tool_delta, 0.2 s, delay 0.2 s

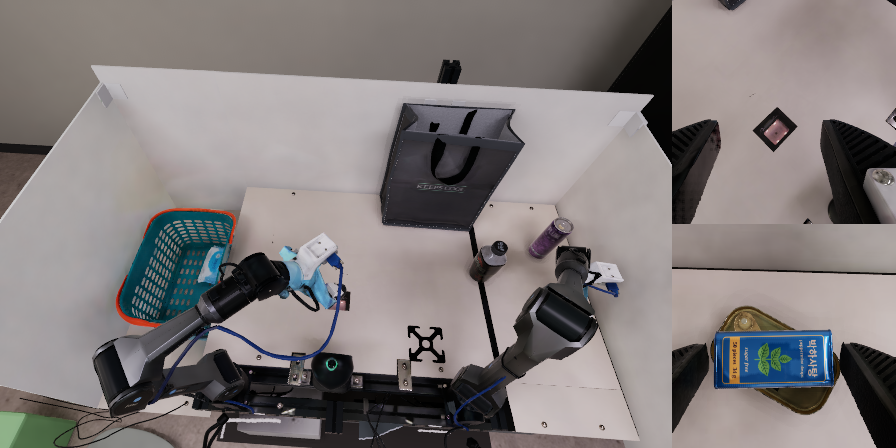R 670 897 376, 49 87 -1, -3 0 -100, 93. L -3 735 357, 48 79 39, 63 0 -78, 69. Camera 1113, 2 83 56, 100 -2 0

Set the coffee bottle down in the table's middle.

R489487398513500476496 L500500500500500500500
